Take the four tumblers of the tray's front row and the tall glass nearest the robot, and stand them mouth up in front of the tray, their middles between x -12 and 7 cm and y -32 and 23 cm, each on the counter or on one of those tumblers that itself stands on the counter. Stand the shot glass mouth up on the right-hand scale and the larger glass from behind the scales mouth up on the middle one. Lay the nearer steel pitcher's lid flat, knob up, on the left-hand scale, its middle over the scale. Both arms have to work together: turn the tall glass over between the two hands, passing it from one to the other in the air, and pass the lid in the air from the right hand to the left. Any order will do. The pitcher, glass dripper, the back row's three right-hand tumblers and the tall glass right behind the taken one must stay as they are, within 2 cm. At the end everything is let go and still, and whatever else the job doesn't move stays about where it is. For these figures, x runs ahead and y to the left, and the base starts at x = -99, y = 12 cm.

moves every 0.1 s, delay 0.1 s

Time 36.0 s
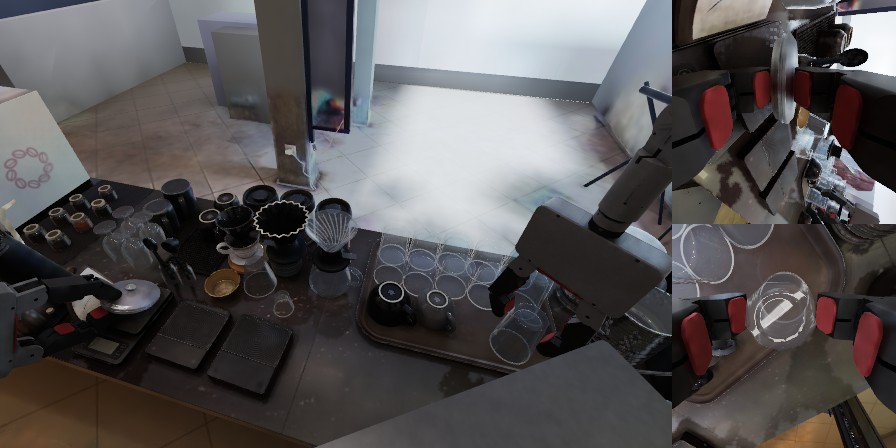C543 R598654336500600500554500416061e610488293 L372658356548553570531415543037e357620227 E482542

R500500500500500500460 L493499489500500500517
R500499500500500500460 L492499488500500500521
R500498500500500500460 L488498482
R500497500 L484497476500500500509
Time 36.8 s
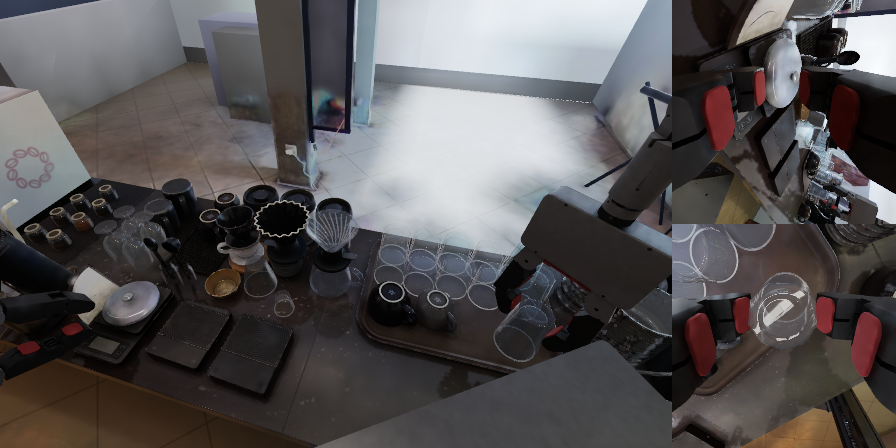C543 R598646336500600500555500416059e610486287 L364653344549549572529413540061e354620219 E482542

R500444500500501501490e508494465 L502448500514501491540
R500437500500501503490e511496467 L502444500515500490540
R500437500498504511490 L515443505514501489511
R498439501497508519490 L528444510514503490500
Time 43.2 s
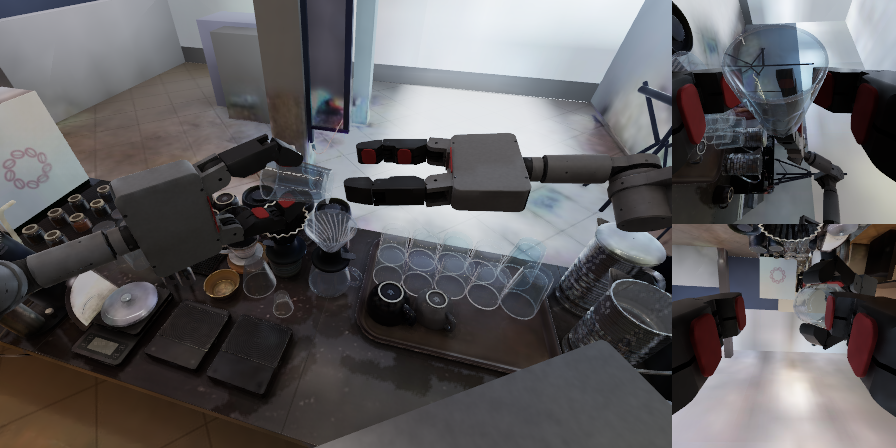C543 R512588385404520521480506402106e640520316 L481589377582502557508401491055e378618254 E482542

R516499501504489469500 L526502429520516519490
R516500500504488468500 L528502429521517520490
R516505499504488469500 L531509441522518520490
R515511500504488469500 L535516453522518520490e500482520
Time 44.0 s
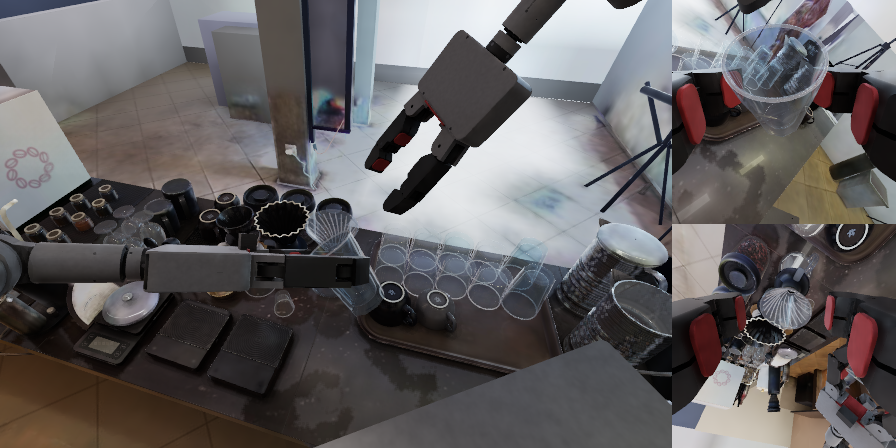C543 R526601387454589501525514404106e592502318 L509606335593531520535444425055e376608263 E482542

R515558500502489471500 L545556486522517520490
R514559499502490472500 L544557487522517520490
R510557499502493481500 L541558487521516519490
R505556498501496490500 L539556488520515518490e546493511
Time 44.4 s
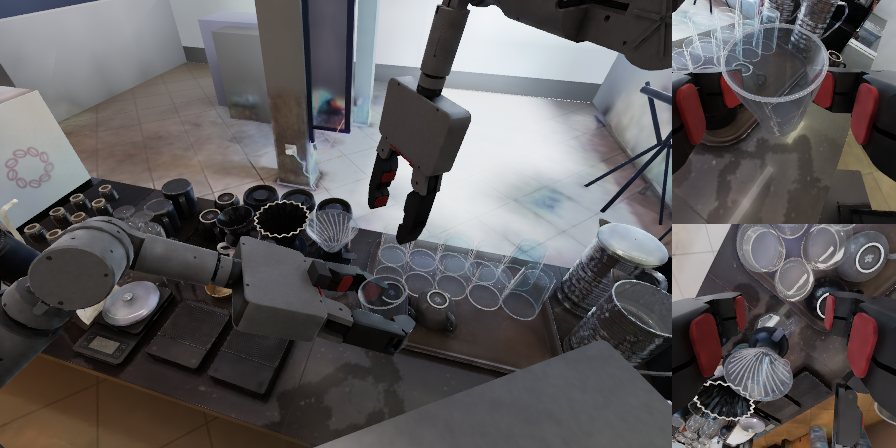C543 R531626387493600500543503410106e568514323 L528630329584553510524481405055e390601273 E482542

R501541500500498496500 L526546492513510512490e537503502
R500528501 L514536496507506506490
R500514500 L506521498503503503490
R500504500 L501508499
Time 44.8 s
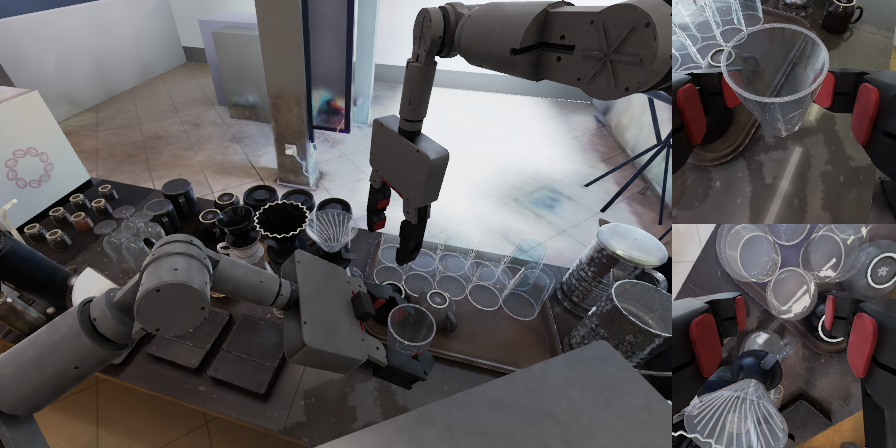C543 R533641387500600501545501411106e562519325 L537647326576564510512500401055e403600275 E482542

Le504506496
L499502499e503506496
L500502499
L500502499
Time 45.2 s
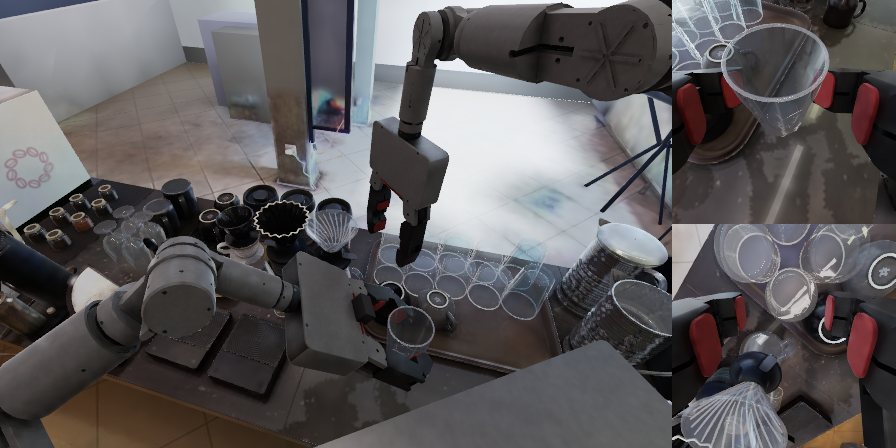C543 R533642387500600501545501411106e562519325 L537648326576564510512501401055e404602274 E482542

hold
hold
hold
R501501499 L500505500
R502503497 L501510500
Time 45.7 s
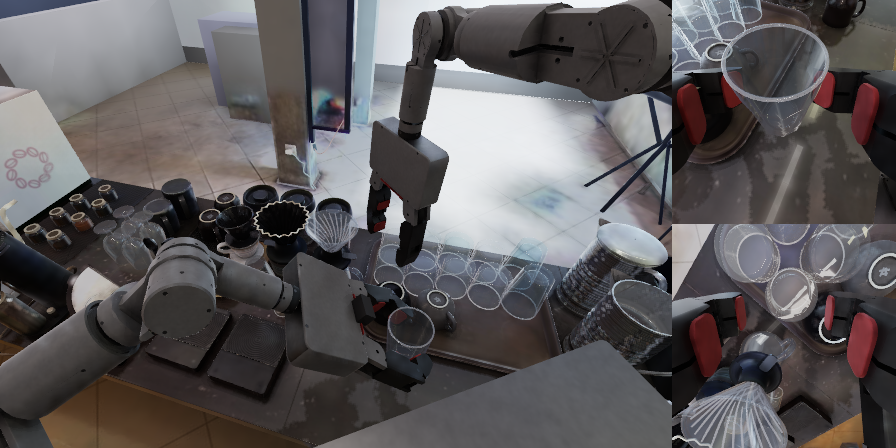C543 R533642387500600501545501411106e562519324 L538649326576564510512501401055e404602274 E482542

R503513496 L502518499
R504522496 L502525499
R503526498 L502521500e508516489
R501526500 L501516500e509514489
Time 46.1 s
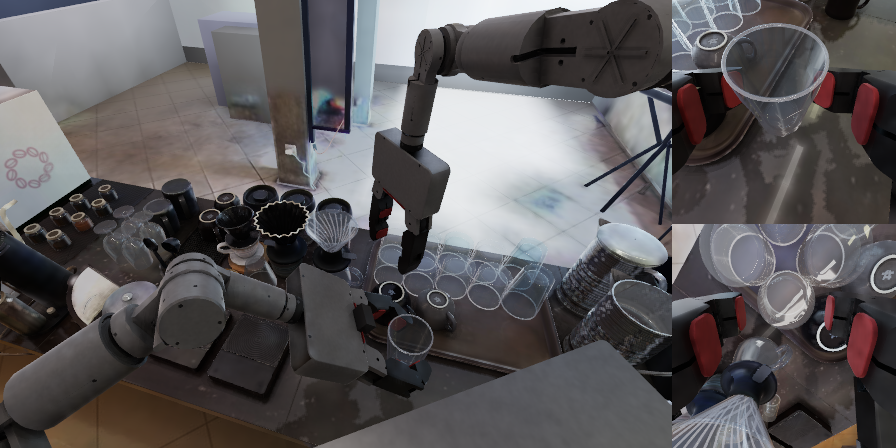C543 R535649386500600501545501411106e562519324 L538657326576564510512501401055e405605271 E482542

R501517501500500500481 L501510499
R503509501500500500481 L500506499
R503505501 L499503500500500500540
R502503501 L500501500500500501540
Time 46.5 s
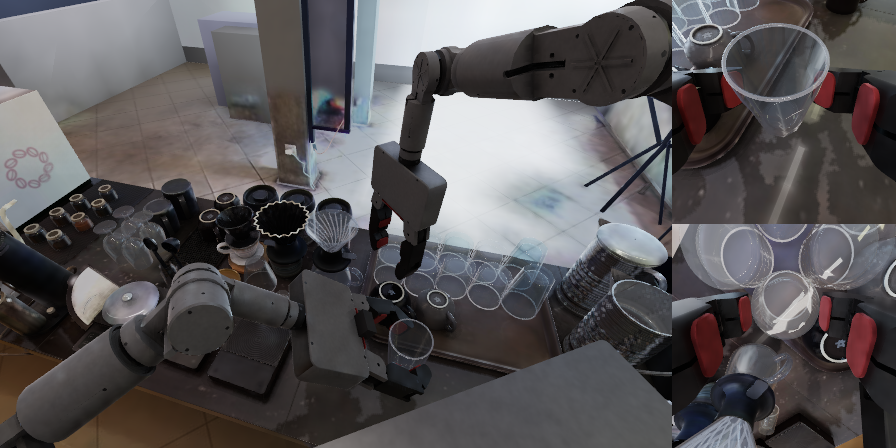C543 R535655386500600501546501411086e562521325 L539659326577563510511502401054e407609269 E482542

R500502501500500500460 L500501499500500501540
R500501500500500500460 L499502500500499500521e503505496
R500503499500500500460 L499500500500500500539e503505496
R500505500500500500460 L499500499500500500505
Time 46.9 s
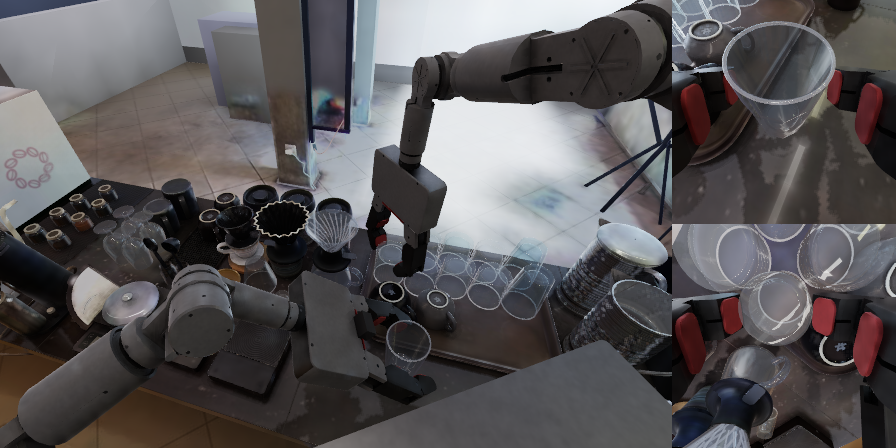C543 R536657386501600501546500411055e562522326 L539660326576564510512502401105e407609268 E482542

R500503500500500500460 L489489499
R500501500500500500460 L480477498
R500500500500500500460 L473469496
L469463496
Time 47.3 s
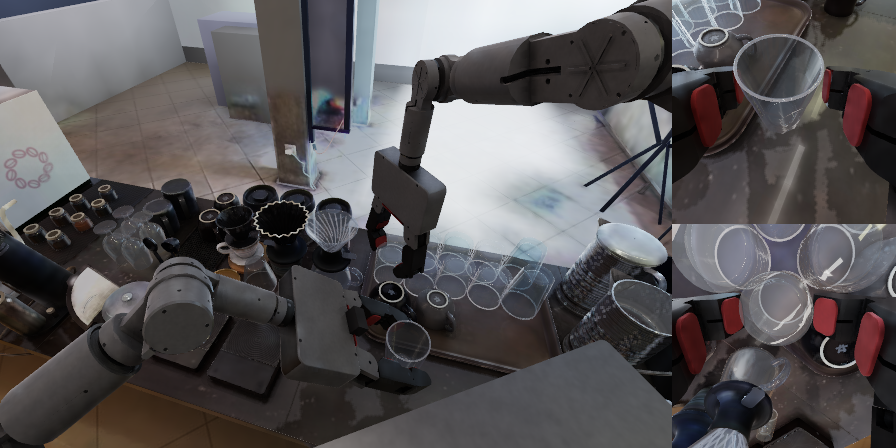C543 R536658386501600501546500411054e562522326 L534653325576564510512502401106e403608269 E482542

R500494500 L473454499498499499500
R500488500 L477447500496497497500
R500474500 L471440506490492490500
R500462501 L463437510484487485500
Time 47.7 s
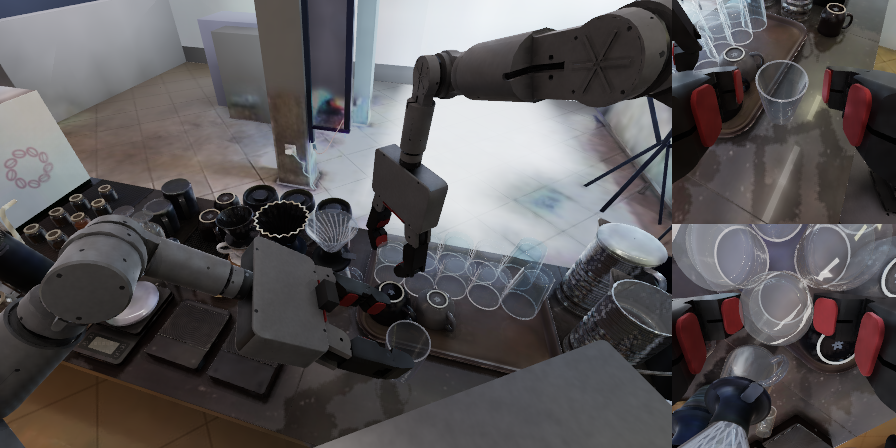C543 R536655385501600500546500411054e562520325 L523632325579560510515496401106e395603272 E482542

R500450500 L456436514480484482500e460500490
R500443499 L453437514479483480500e459503486
R500435499500502505490 L452439514478483480500
R501430499499504510490 L451442515478483480500
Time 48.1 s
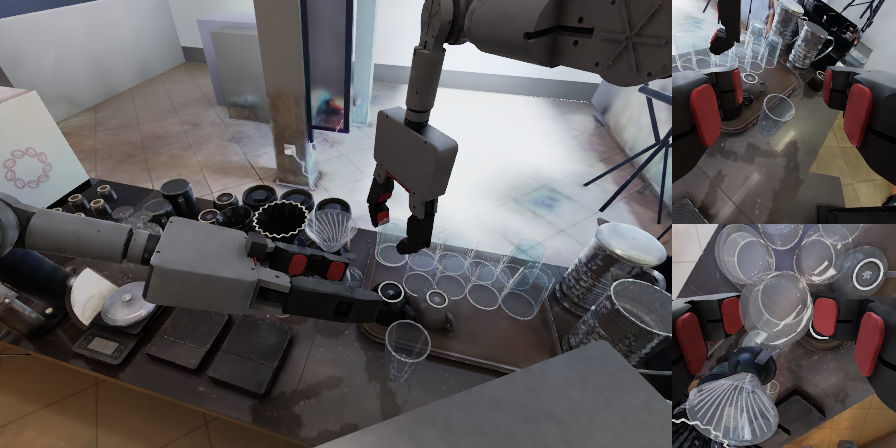C543 R535633385499600500546501411054e565514322 L504605330590541515532461413106e380604268 E482542

R501429500498507518490 L452460514478483480500
R501432500497510525490 L453478515478482480500
R498433502498511530490 L455492525478482480500
R495437501498511531490 L457501535478482480500
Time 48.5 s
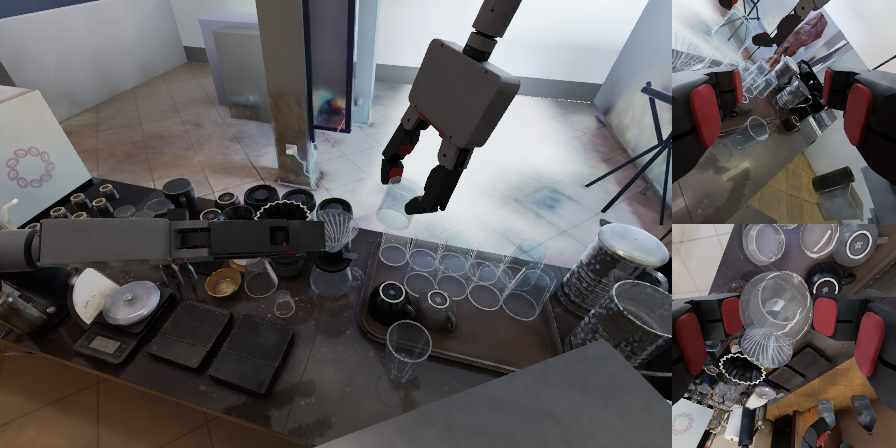C543 R536603386470595500533510406054e585504319 L485588337594520528533426441106e373612257 E482542

R482455502497512531490 L462503548478482480500
R470473504497512531490 L465504559478482480500
R459487506497511530490 L467504562479483480500
R452495507497511530490 L469503561479484481500
